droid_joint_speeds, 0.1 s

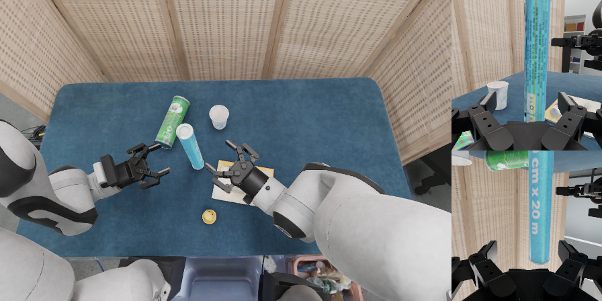R joints 19 2 4 -164 144 101 -37, 390 61 223, 53 85 0, -85 53 0, 80. L joints 27 23 12 -153 -86 85 131, 380 242 144, 55 -83 0, -83 -55 0, 80. Camera 158 1 878, 35 6 -93, 15 -99 -1

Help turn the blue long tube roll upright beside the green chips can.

[-0.02, -0.06, -0.02, -0.03, -0.04, 0.01, 0.03, 0.05, 0.02, -0.06, 0.03, 0.00, 0.06, -0.01, -0.04, 0.06]
